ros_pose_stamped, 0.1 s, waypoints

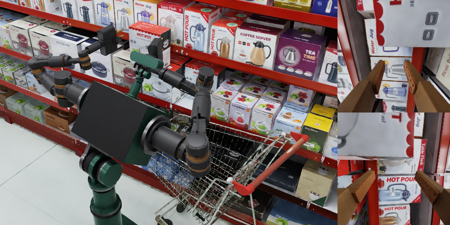R 657 216 415, 91 41 7, -7 -2 100, 56. L 622 481 421, 100 0 7, 7 1 -100, 26. Base. Head 0 30. Camera -732 -981 1237, 64 53 -56, 64 -77 0
right_pose: {position: {x: 0.6570, y: 0.2158, z: 0.4152}, orientation: {x: 0.365, y: 0.577, z: 0.612, w: 0.399}}
right_gripper: {position: 0.0557}
left_pose: {position: {x: 0.6224, y: 0.4808, z: 0.4212}, orientation: {x: -0.478, y: 0.485, z: -0.516, w: 0.520}}
left_gripper: {position: 0.0261}
base: {forward: 0.0000, left: 0.0000, turn_left: 0.000}
head: {pan: 0.000, tilt: 0.521}

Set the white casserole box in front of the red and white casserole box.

right_pose: {position: {x: 0.6611, y: 0.2176, z: 0.4159}, orientation: {x: 0.367, y: 0.576, z: 0.613, w: 0.398}}
right_gripper: {position: 0.0219}
left_pose: {position: {x: 0.6255, y: 0.4833, z: 0.4217}, orientation: {x: -0.481, y: 0.484, z: -0.515, w: 0.519}}
left_gripper: {position: 0.0251}
base: {forward: 0.0000, left: 0.0000, turn_left: 0.001}
head: {pan: 0.000, tilt: 0.524}
